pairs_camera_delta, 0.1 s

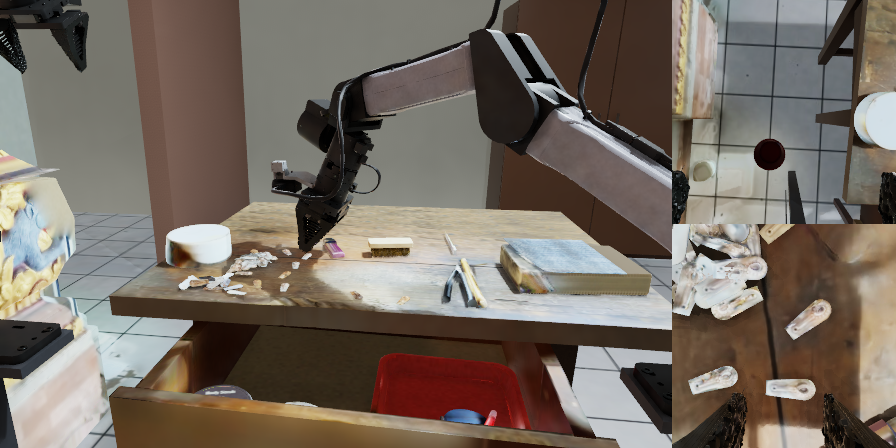R -44 28 805, -38 86 35, 28 -25 93, 39. L -425 -240 713, 5 71 70, 99 4 -10, 94. Camera 287, 0 -96 -29

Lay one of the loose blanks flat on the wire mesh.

R: position x=-3 y=+7 z=+6 rotation rx=+0.7 ry=+1.2 rz=-0.7 grip=+1
